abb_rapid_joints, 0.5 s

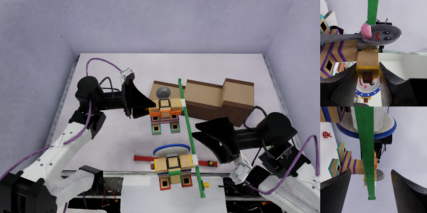R joints 37 32 34 0 -62 -91, 101 -65 326, -14 99 0, -3 -1 100, 67. L joints -18 62 41 23 68 -94, 191 69 324, 9 -100 1, 3 2 100, 31. Camera -110 32 836, 51 2 -86, 1 -100 -2
T_ROB_R: MoveAbsJ [36.6,32.3,33.8,-0.4,-62.2,-90.5], vmax, fine, tool0;
T_ROB_R: g_MoveTo 66.7;
T_ROB_L: MoveAbsJ [-17.9,61.6,41.1,22.7,67.6,-93.5], vmax, fine, tool0;
T_ROB_L: g_MoveTo 30.8;

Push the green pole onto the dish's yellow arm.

T_ROB_R: MoveAbsJ [43.7,34.8,32.8,4.0,-53.0,-91.3], vmax, fine, tool0;
T_ROB_R: g_MoveTo 67.2;
T_ROB_L: g_MoveTo 0.0;
